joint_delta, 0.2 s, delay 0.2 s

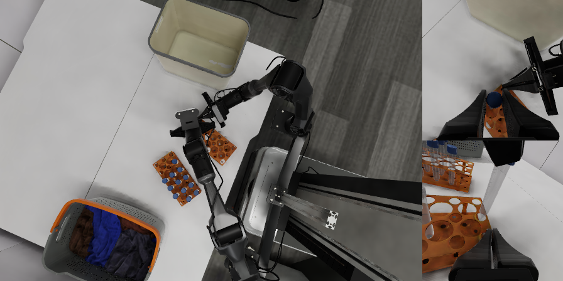R joints -3 115 -37 -58 -57 -4, 384 -178 71, 62 67 -40, 78 -55 28, 0. L joints -47 131 -119 -9 49 13, 398 -135 161, 33 -48 -81, -83 -56 -1, 20. Camera 270 8 1033, 3 -12 -99, -92 -39 1

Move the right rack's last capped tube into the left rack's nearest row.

R500506505497511501500 L519391531512572480488
